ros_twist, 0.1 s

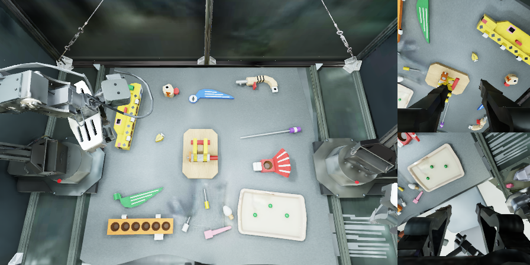R -170 -351 315, -24 17 -96, -54 -84 -2, 36. L 38 253 294, 6 -20 -98, 91 42 -3, 39. Camera -146 29 828, 32 1 -95, 1 -100 0

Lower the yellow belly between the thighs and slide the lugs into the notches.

right_twist: {linear: {x: 0.000, y: 0.000, z: 0.000}, angular: {x: 0.00, y: 0.00, z: 0.00}}
right_gripper: {position: 0.036}
left_twist: {linear: {x: 0.059, y: -0.017, z: -0.091}, angular: {x: 0.11, y: 0.03, z: 0.65}}
left_gripper: {position: 0.039}
